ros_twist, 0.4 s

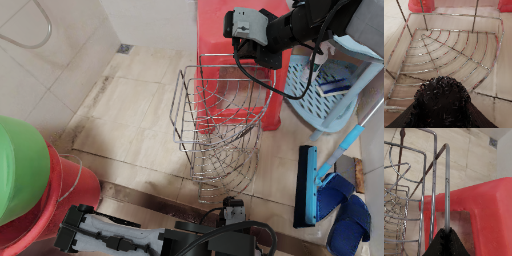R 429 28 550, 22 69 -69, 91 11 40, 6. L 166 -11 146, 83 23 -50, 25 -97 -4, 34. Camera 51 0 885, 45 22 -87, 25 -96 -12

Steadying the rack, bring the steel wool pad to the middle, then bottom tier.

right_twist: {linear: {x: 0.000, y: 0.000, z: 0.000}, angular: {x: 0.00, y: 0.00, z: 0.00}}
right_gripper: {position: 0.000}
left_twist: {linear: {x: 0.098, y: 0.028, z: -0.092}, angular: {x: -0.01, y: 0.04, z: 0.33}}
left_gripper: {position: 0.027}
